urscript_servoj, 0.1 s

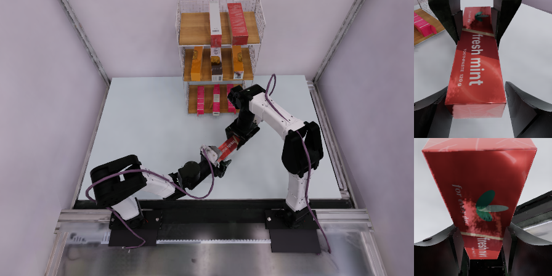R joints 30 111 98 -79 -6 74, 280 -92 132, -8 6 -99, -70 -71 2, 46. L joints -65 94 25 64 -20 -1, 224 -43 125, 70 -71 -8, -71 -70 0, 64. Camera -173 9 947, 50 1 -86, 0 -100 -2
servoj([0.5189, 1.9455, 1.7183, -1.3868, -0.0972, 1.2873]) # right
rq_move(123) # right
servoj([-1.1410, 1.6358, 0.4296, 1.1135, -0.3422, -0.0203]) # left
rq_move(71) # left

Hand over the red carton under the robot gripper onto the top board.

servoj([0.5142, 1.9450, 1.7167, -1.3833, -0.1015, 1.2822]) # right
rq_move(255) # right
servoj([-1.1279, 1.6287, 0.4538, 1.1198, -0.3385, -0.0077]) # left
rq_move(191) # left
